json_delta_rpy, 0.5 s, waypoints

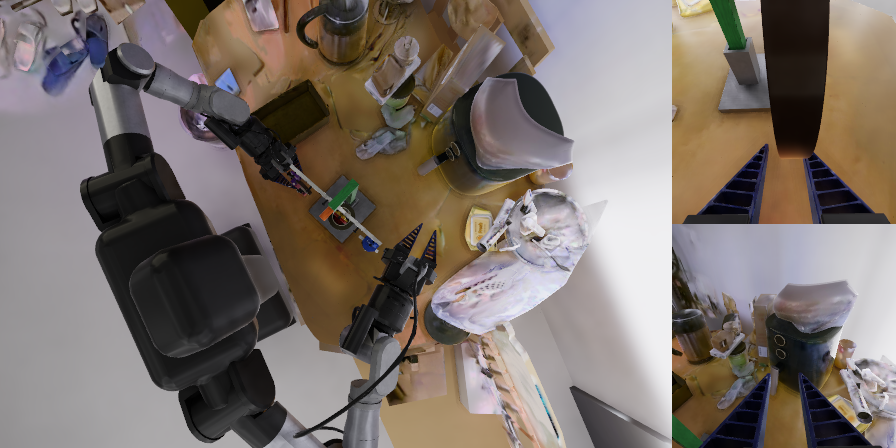R 488 -108 359, 80 57 -18, 59 -81 2, 32. L 278 171 51, 29 -77 -57, -94 -34 -2, 38. Camera 281 -58 1347, 3 5 -100, 90 -44 1

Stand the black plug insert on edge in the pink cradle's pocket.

{"right": {"position": {"x": -0.1, "y": 0.1, "z": -0.1}, "rotation": {"roll": -0.1, "pitch": 0.1, "yaw": 0.0}}, "left": {"position": {"x": -5.9, "y": 14.5, "z": 11.0}}}
